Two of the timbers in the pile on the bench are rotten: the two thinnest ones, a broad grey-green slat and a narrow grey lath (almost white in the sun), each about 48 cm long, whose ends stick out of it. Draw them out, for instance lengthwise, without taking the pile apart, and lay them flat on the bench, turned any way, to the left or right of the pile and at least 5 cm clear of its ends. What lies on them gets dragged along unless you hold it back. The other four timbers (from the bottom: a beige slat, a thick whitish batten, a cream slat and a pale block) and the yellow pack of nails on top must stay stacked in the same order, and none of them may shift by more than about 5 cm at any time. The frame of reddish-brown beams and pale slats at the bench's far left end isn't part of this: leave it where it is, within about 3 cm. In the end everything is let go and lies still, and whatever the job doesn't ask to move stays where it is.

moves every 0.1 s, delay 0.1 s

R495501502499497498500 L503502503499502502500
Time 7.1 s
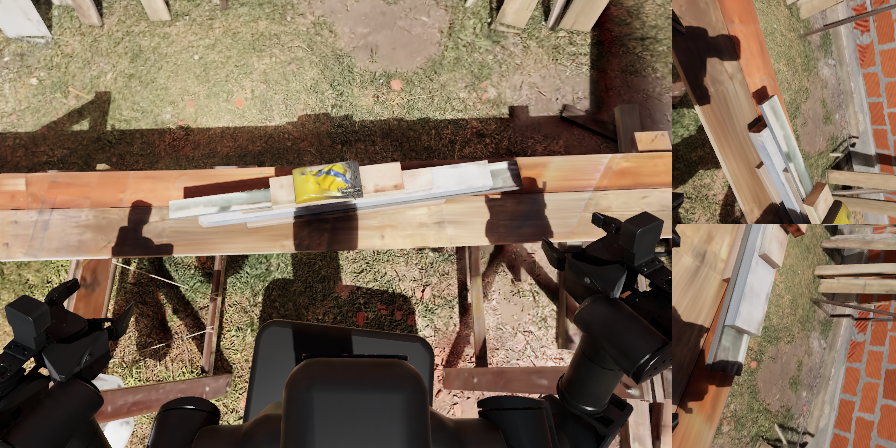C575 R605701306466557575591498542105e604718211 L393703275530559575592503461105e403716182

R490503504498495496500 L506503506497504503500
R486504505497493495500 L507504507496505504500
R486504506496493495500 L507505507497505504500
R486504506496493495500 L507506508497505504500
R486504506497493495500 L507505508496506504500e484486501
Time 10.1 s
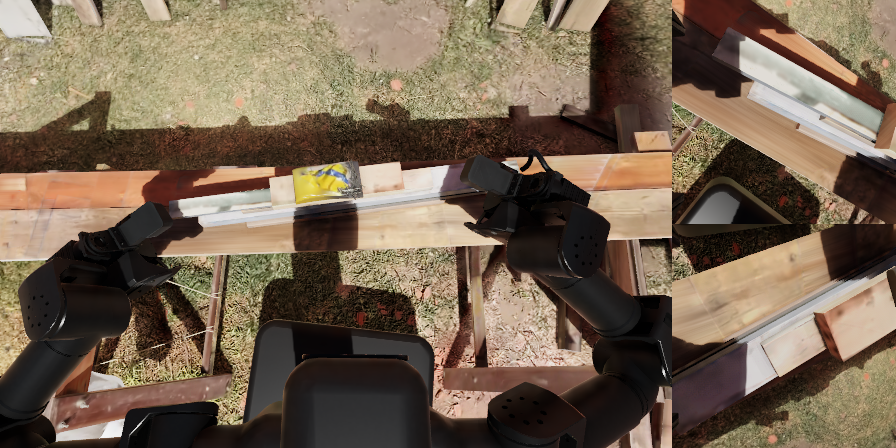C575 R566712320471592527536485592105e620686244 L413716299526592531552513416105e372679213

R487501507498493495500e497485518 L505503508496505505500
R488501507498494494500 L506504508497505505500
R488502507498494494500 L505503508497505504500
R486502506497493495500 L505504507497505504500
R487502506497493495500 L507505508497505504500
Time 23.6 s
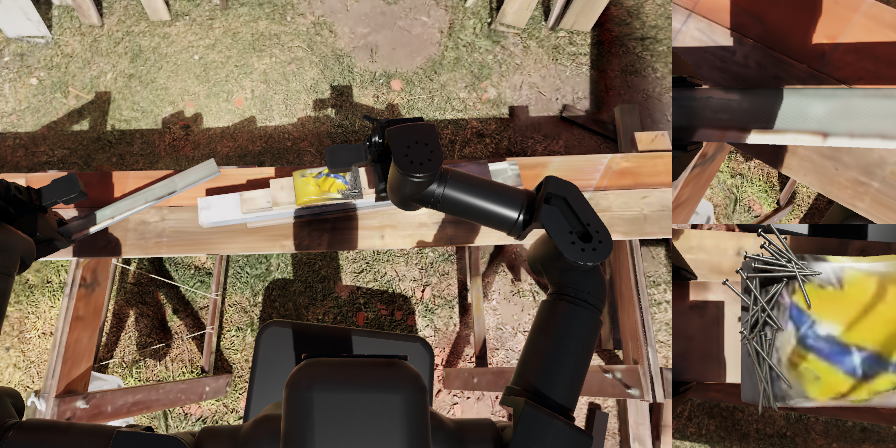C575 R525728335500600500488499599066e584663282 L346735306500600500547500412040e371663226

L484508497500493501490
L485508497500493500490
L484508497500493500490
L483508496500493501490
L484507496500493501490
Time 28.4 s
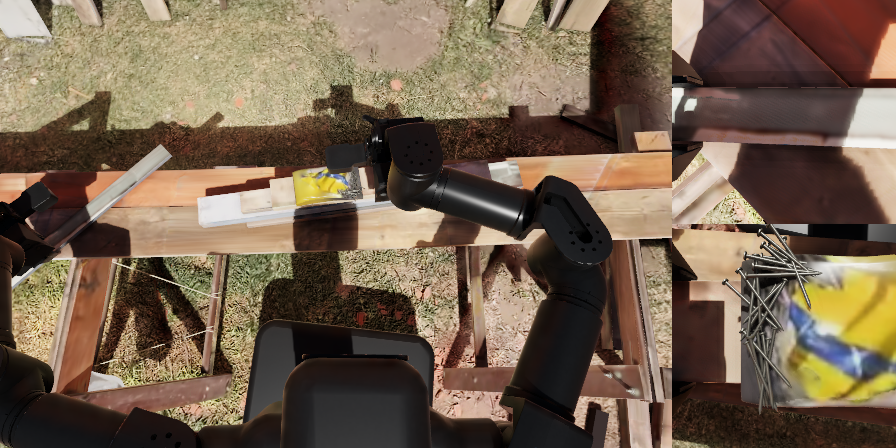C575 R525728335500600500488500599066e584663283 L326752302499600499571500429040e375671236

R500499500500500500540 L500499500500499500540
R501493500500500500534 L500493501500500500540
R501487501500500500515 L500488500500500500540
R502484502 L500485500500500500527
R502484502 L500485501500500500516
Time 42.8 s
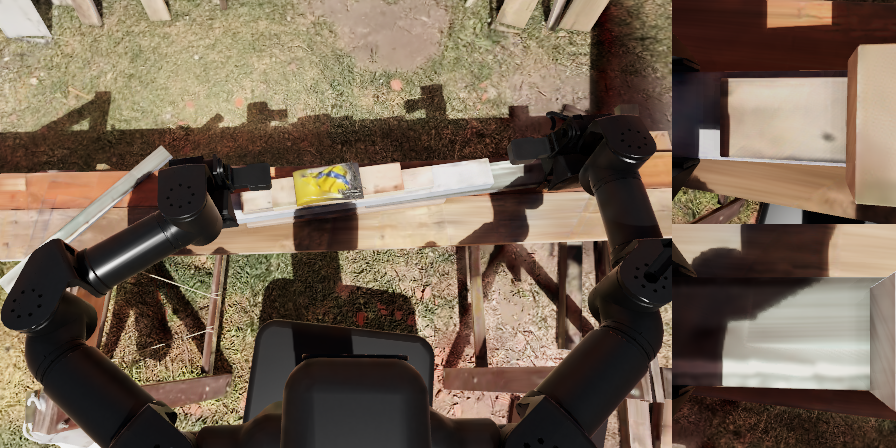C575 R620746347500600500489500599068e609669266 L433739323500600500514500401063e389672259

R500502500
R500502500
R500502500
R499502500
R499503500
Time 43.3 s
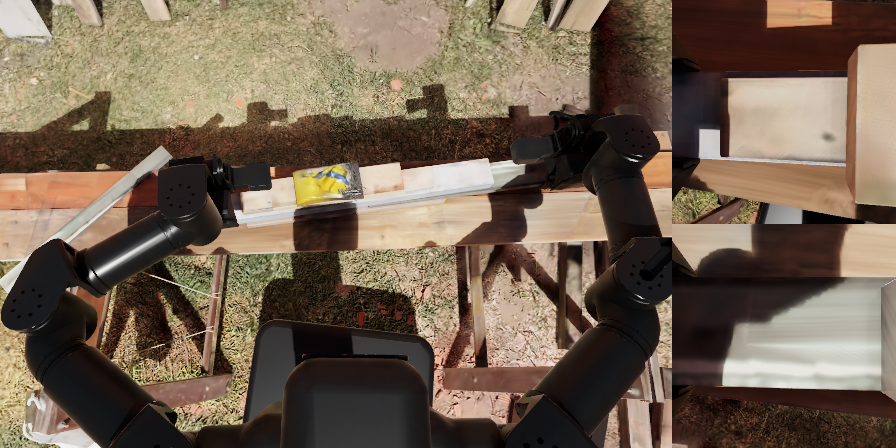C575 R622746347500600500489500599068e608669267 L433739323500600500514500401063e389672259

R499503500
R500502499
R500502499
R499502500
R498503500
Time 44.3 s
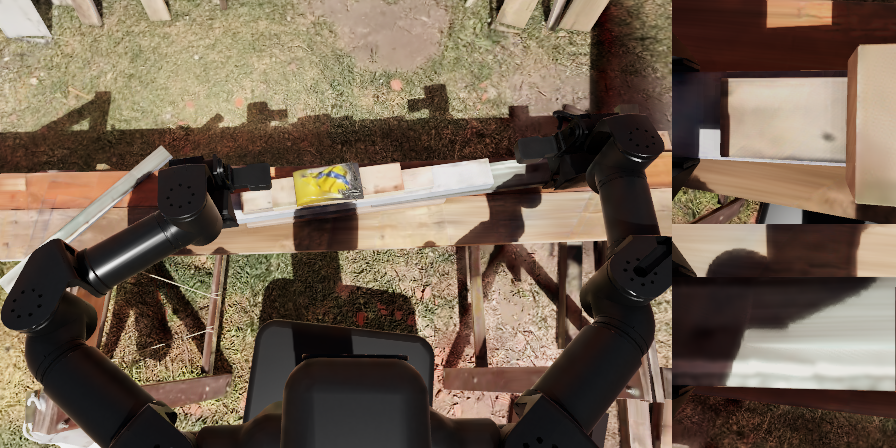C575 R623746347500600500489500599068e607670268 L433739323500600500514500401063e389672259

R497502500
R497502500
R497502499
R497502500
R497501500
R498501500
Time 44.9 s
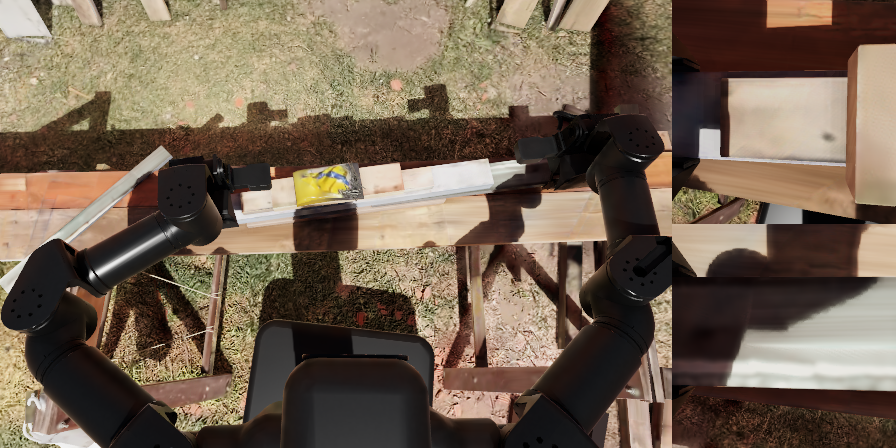C575 R623746347500600500489500599068e607670268 L433739323499600500514500401063e389672259

R498501500
R498501500
R498500500
R498500500
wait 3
R498500500500500500525
R498500500500500500525
R495500500500501499521
R493500498500501499506
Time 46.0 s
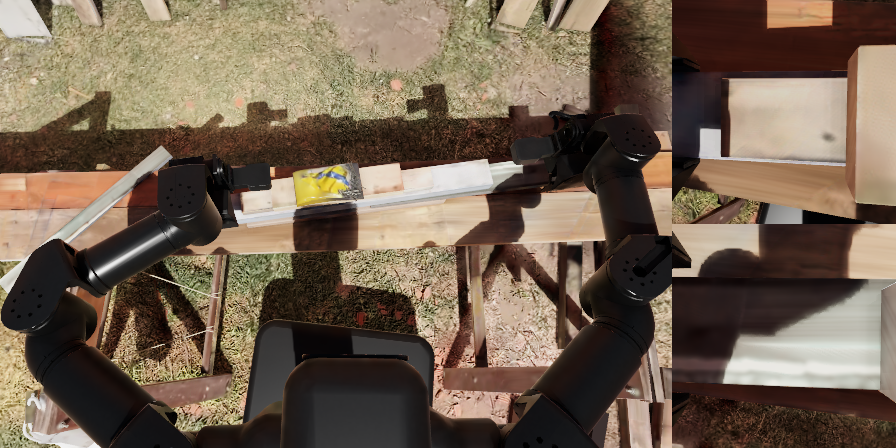C575 R621746347499600500489500599092e607670268 L433739323499600500514500401063e389672259

R488501498
R488501498
R488501498
R488501498
R489501498
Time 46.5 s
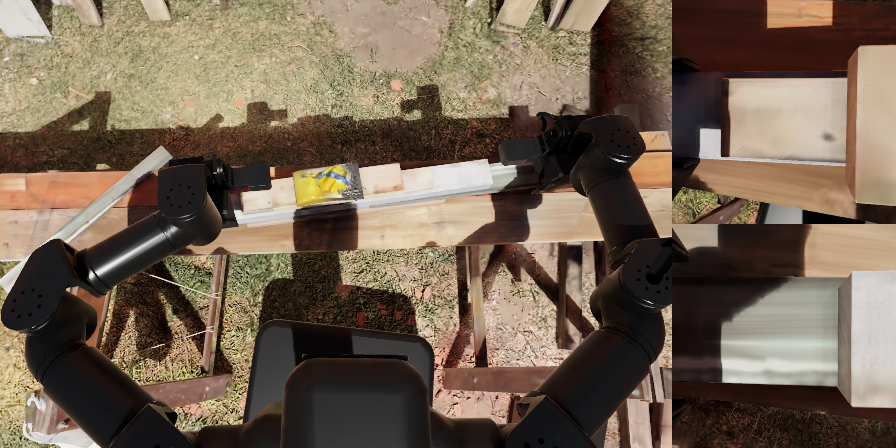C575 R613746346499600500488500599092e610668265 L433739323499600500514500401063e389672259

R489501498
R488501498
R488501497
R489501498
R491501498
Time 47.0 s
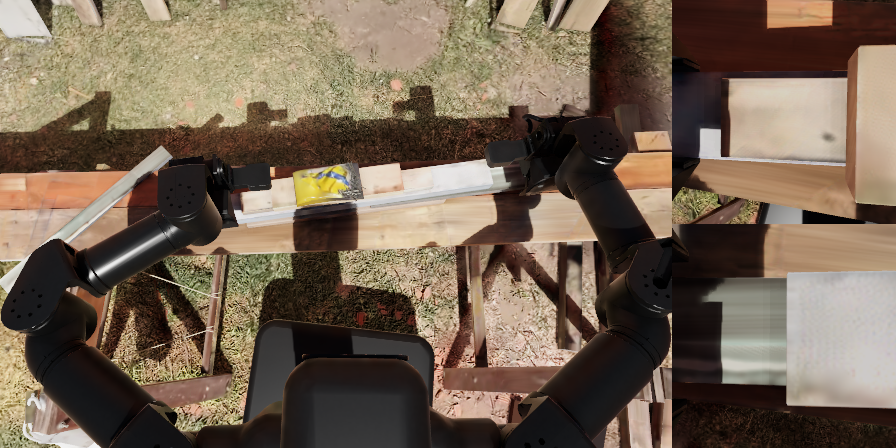C575 R606746345499600500488500599092e612668264 L433739323499600500514500401063e389672259

R491501498
R492502498
R494501499
R497501499
R497501499
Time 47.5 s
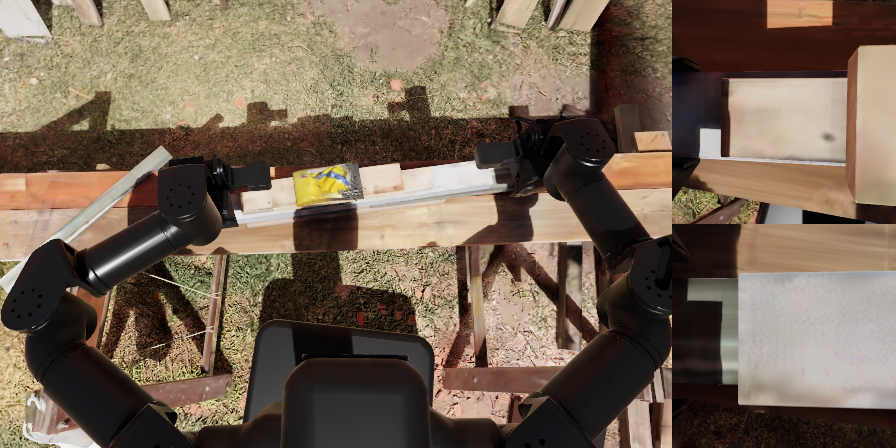C575 R601747345499600500488500599092e612668264 L433739323499600500514500401063e389672259

R496501499
R496501499
R497501499
R498501499
R498501499
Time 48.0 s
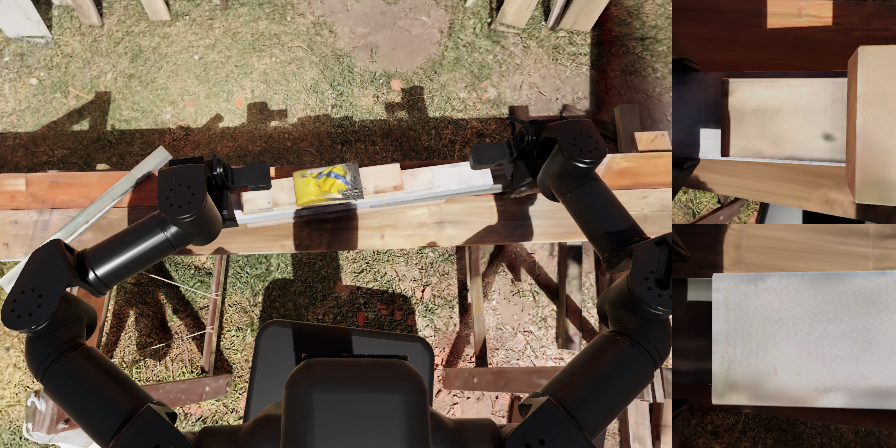C575 R598747344499600500488500599092e612668264 L433739323499600500514500401063e389672259

R499501499
R499501500
R500501500
R499501500
R498501500
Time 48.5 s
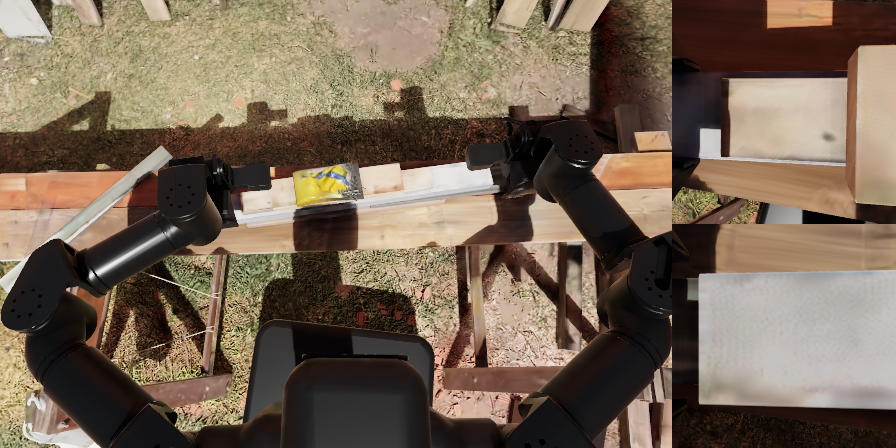C575 R597747344499600500488500599092e612668264 L433739323499600500514500401063e389672259

R497501500
R498501500
R498501500
R498501500
R498501500
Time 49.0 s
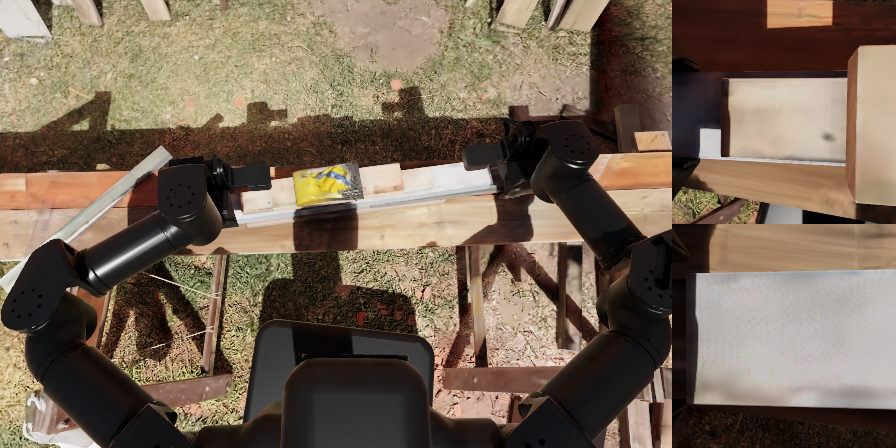C575 R595747344499600500488500599092e612668264 L433739323499600500514500401063e389672259

R498501500
R498501499
R498501500
hold
hold
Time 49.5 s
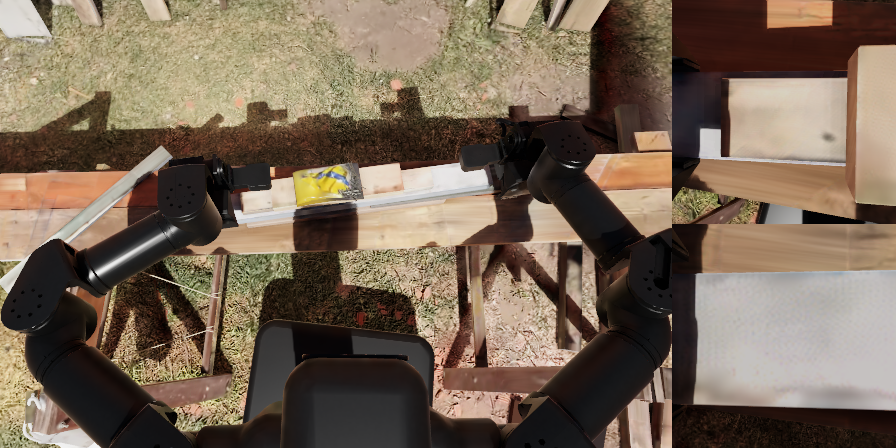C575 R594747344499600500488500599092e612668264 L433739323499600500514500401063e389672259

R502501500
R502501500
hold
hold
hold
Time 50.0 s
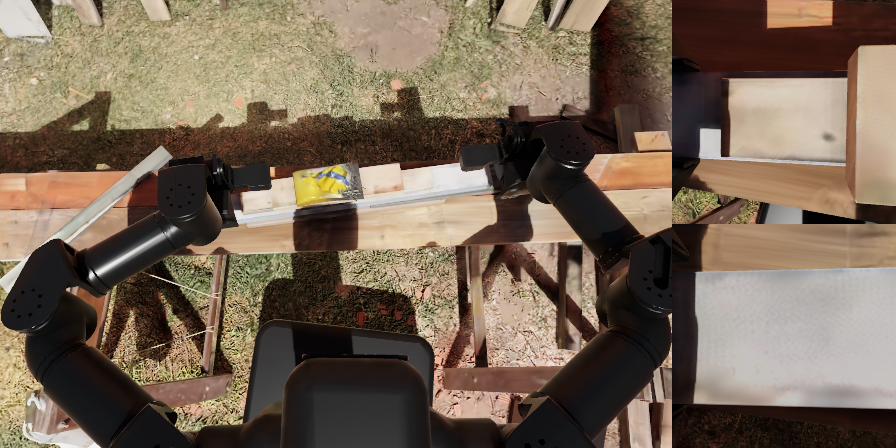C575 R594747344499600500488500599092e612668264 L433739323499600500514500401063e389672259

R501500500500500500460
R501500500500500500460
R501500500500500500460
R501500500500501500460
R501500500500501500460
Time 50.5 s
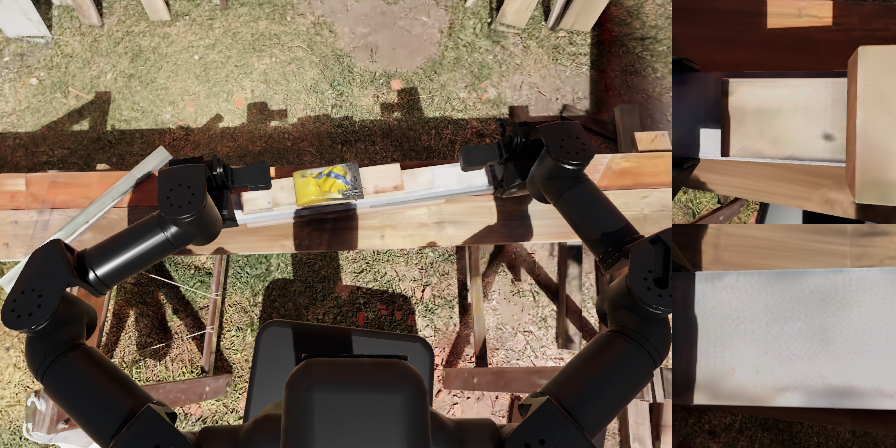C575 R594747344500600500488500599068e612668264 L433739323499600500514500401063e389672259

R501500500500500500460
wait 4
R503499500
R506499500
R511499500
R515498501
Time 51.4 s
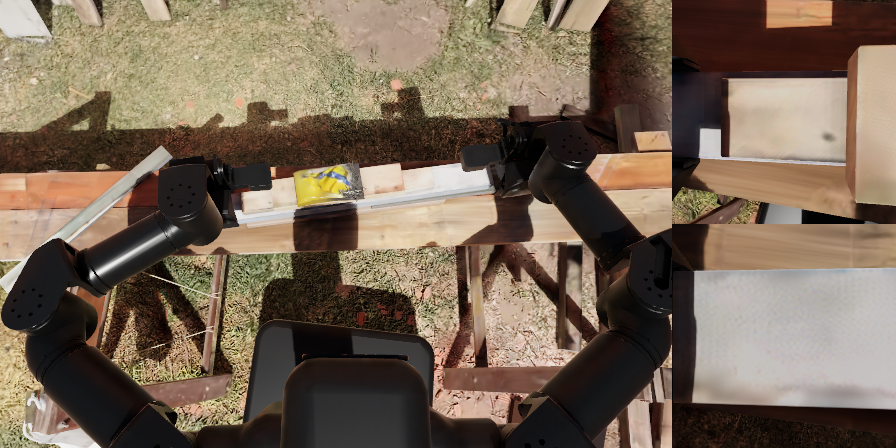C575 R595747344499600500487500599068e612668263 L433739323500600500514500401063e389672259

R519498500500502499490
R520498500501503499490 L498500500
R520498500 L498501500
R520498501 L498501500
R520499500500503499490 L498501500
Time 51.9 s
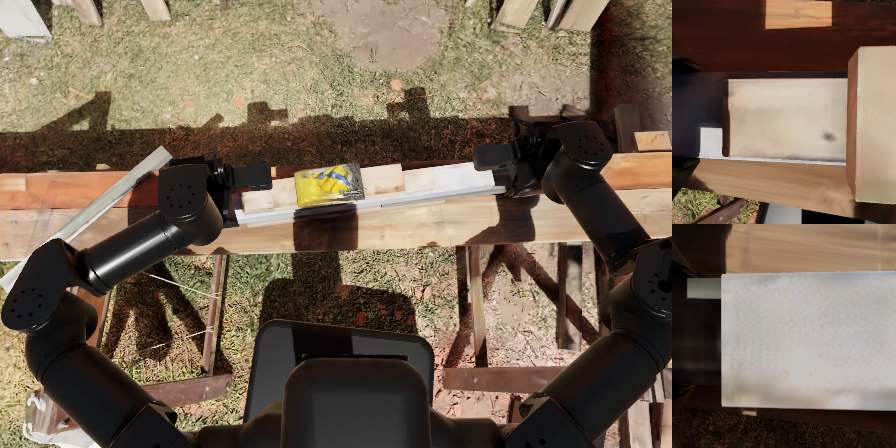C575 R603747344498600500489500599068e613668262 L433738323500600500513500401063e389672259

R520499499500503499490 L498501500
R522499499500503499490
R523499498500504498490
R522500497500504498490
R522500496500504499490
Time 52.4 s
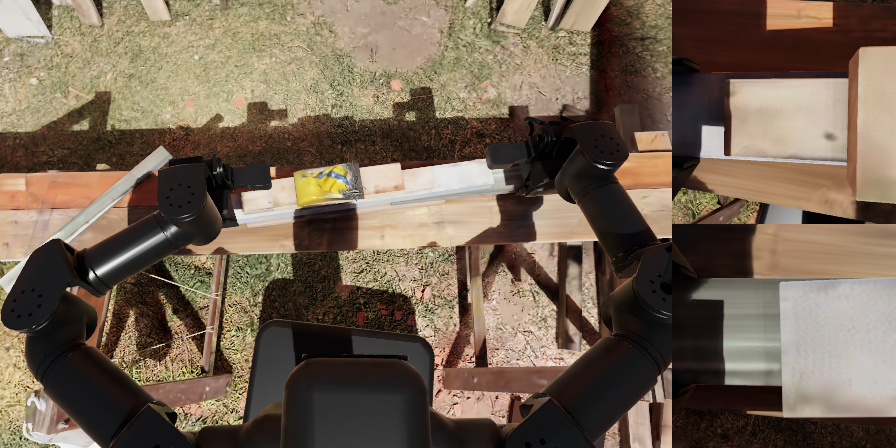C575 R609747344498600500492500600068e614668262 L433739323500600500514500401063e389672259

R523500496500504499490
R522500496500504498490
R522500496500504498490
R522500495500504499490
R522500494500504499490
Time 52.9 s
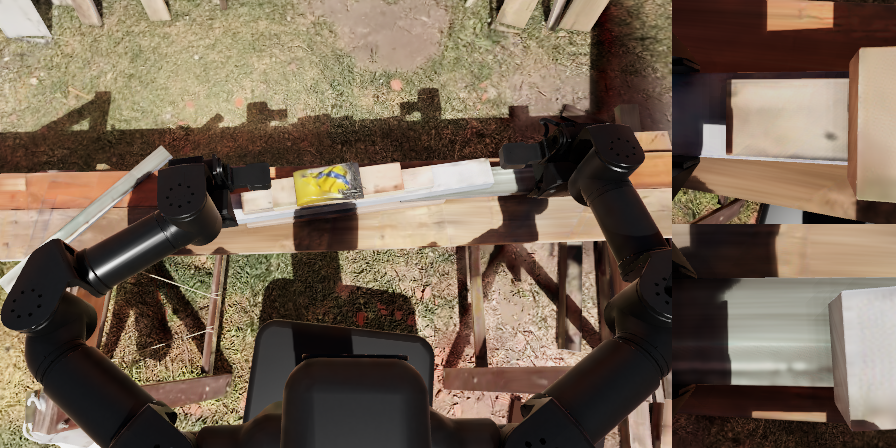C575 R616746342498600500496500600068e615668260 L433739323499600500514500401063e389672259

R522500494500504498490
R521500494500504498490
R521500494500504499490 L501501500
R522501493500504499490
R522501493500504498490 L500501500
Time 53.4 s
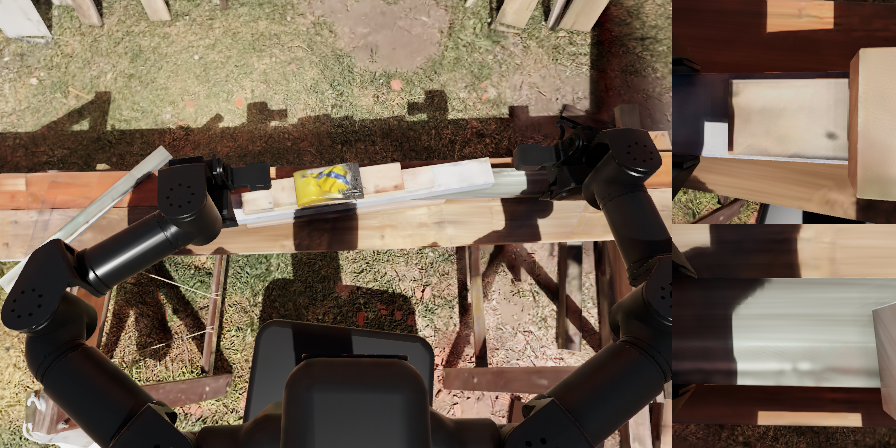C575 R623746340498600501501499600068e616667258 L433739323499600500514500401063e389672259

R521500493500504498490 L500502500
R520500493500505499490 L500502500
R521501492500505499490 L500503500
R520500492500504499490 L500503500
R520500492500504499490 L501503500
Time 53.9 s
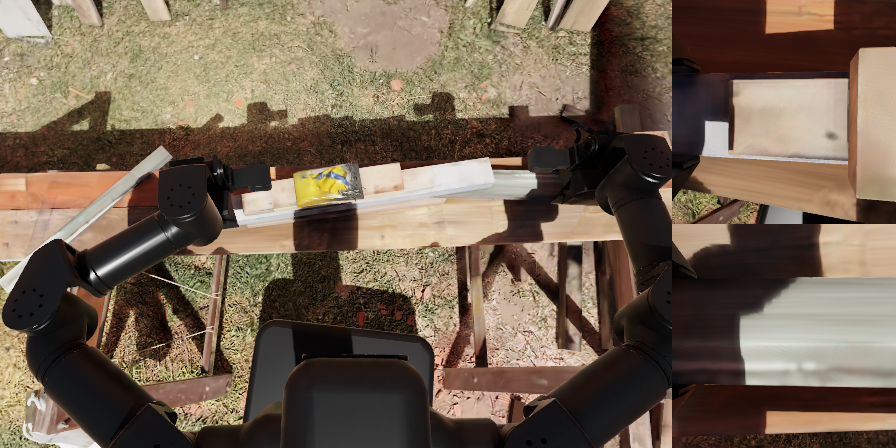C575 R630746337498600501506499600068e618667257 L433740323499600499514500401063e389672259

R520500492499504498490 L501502501
R520500491499505498490 L500502501
R520501491500505499490 L500503501
R521501490500505499490 L500503501
R519500490500504499490 L501502501
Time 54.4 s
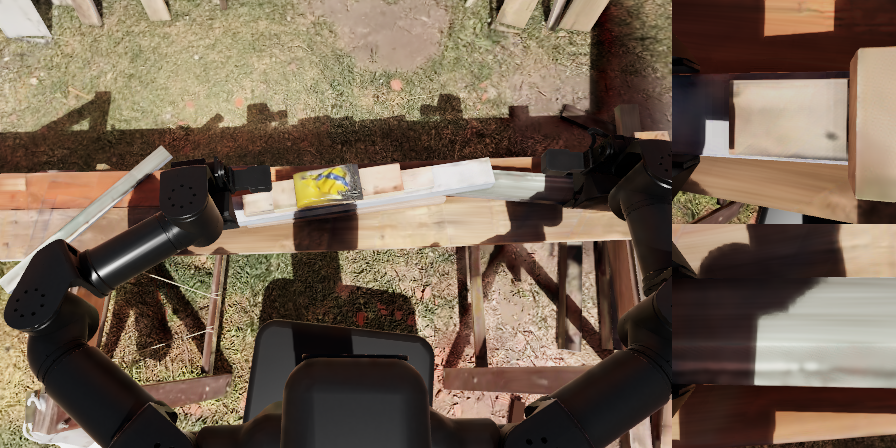C575 R638746334498600501512499599068e619667255 L433742323499600499514499401063e389673259

R518500491500504499490 L501502501
R518500491499504499490 L501503501
R518500491499504499490 L500503500
R518500490500504499490 L500504500
R518500489500504499490 L500505500
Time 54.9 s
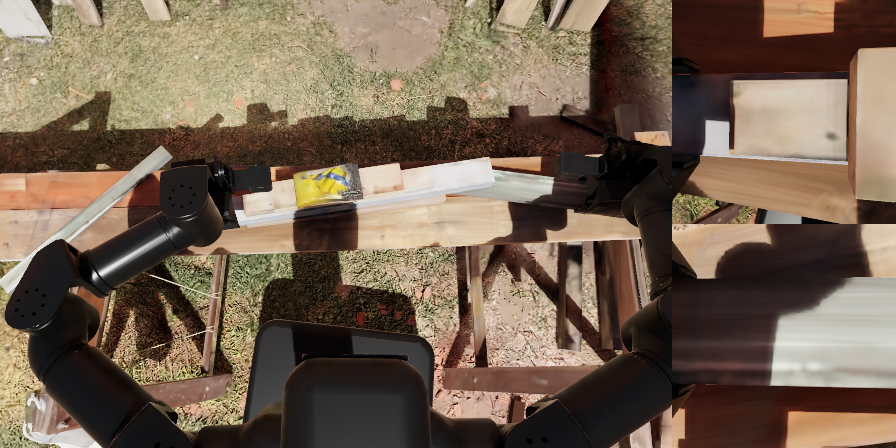C575 R644746331499600501517500599068e620667253 L433742323500600500514500401063e389673259

R517500490500504499490 L500505499
R513500492500503499490 L500505498
R510500494500502500490 L500506498
R510501493500503500490 L500506498
R510501492500503500490 L500506498
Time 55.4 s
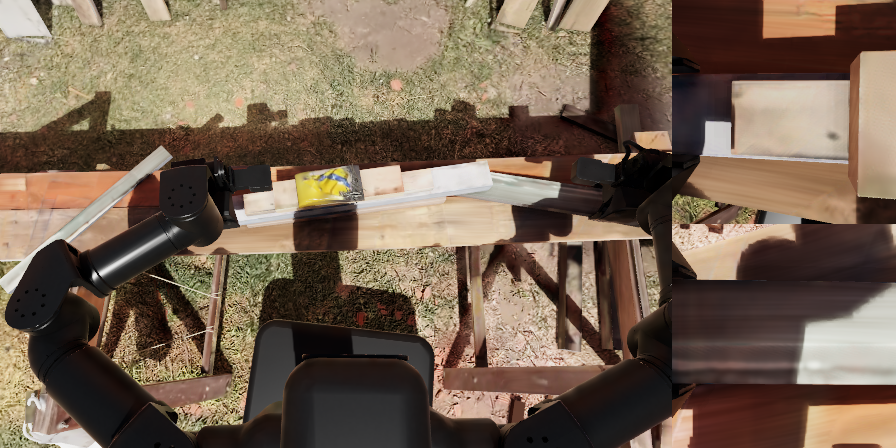C575 R653746326500600501524499597068e622667250 L433742323500600500514500401063e389673259

R510500492500503501490 L500506498
R510500493 L500506498
R510500493500502500490 L500506498
R509500493500503500490 L500506498
R509500493500503501490 L500506498
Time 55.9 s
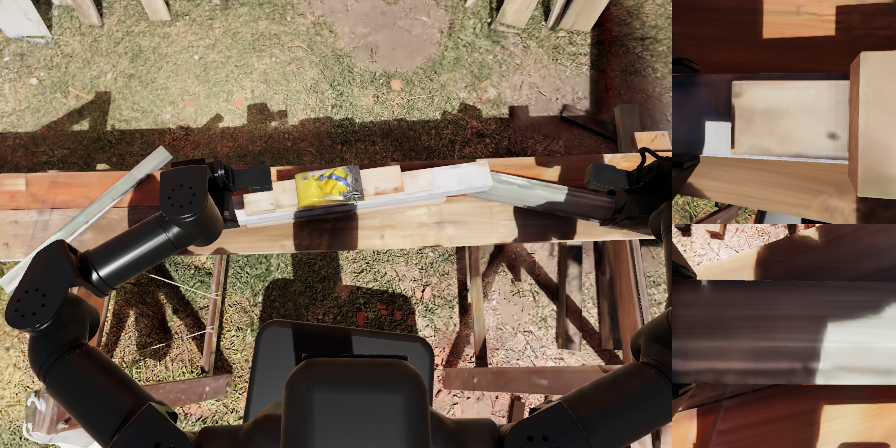C575 R659746322500600500529500596068e623667248 L433742323500600500514500401063e389673259

R509500492500503501490 L500506498
R509500492500503500490 L500506498
R508499493 L500506498
R504500497 L500506498
R504502497500504501490 L500506498
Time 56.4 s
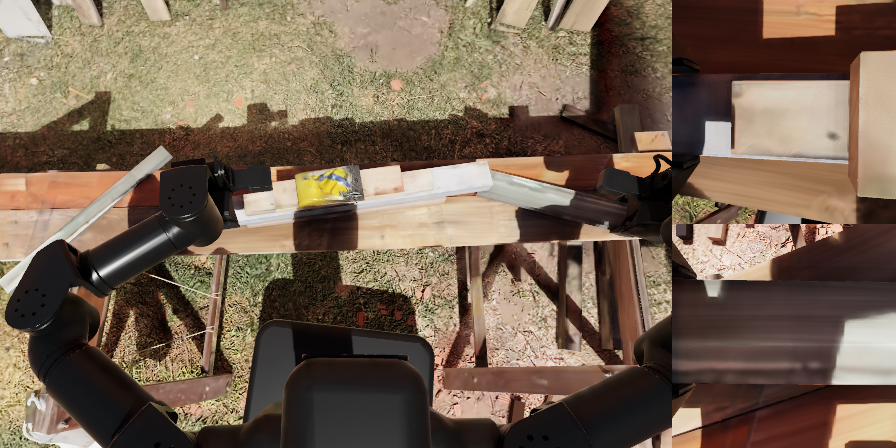C575 R664746318501600500532500595068e624667247 L433742323500600500514500401063e389673259

R504504497500506501490 L500506498
R504504497501506501490 L500506498
R503504497501505501490 L500506498
R502503497500504500490 L500506498
R501503499500510501490 L500506498
